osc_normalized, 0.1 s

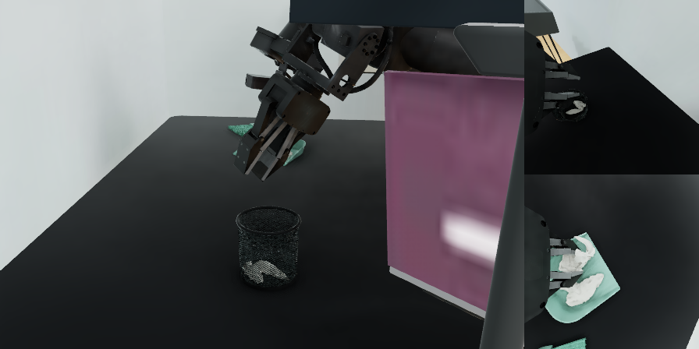R 233 -213 24, 22 13 -97, 50 -86 -1, 32. L 235 348 172, 54 15 -83, -56 -67 -48, 28. Camera 162 1009 401, 9 -94 -34, -100 -10 0

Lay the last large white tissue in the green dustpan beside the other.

[0.000, 0.000, 0.000, 0.000, 0.000, 0.000, 0.40, 0.000, 0.000, 0.000, 0.000, 0.000, 0.000, 0.46]
